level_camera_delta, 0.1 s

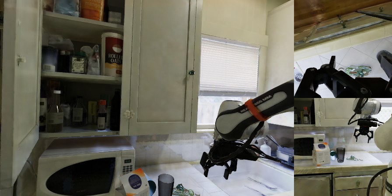R 316 345 622, -10 99 11, -99 -10 -4, 88. Camera 746, 0 1 100, 100 -4 0

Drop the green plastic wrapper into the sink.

R491514537492528506500
